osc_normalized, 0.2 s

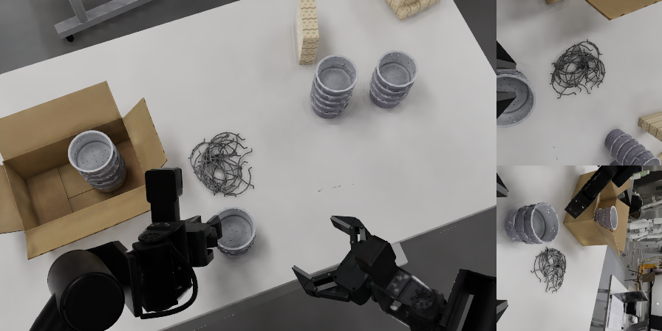R 347 -114 131, 74 53 -42, 58 -81 0, 96. L 425 42 127, 43 -39 -81, -33 -91 27, 23. Camera 152 48 1105, 34 -10 -94, -28 -96 0

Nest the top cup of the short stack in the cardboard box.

[0.000, 0.000, 0.000, 0.000, 0.000, 0.000, -0.81, -0.013, -0.011, -0.027, 0.000, 0.000, 0.000, 0.54]
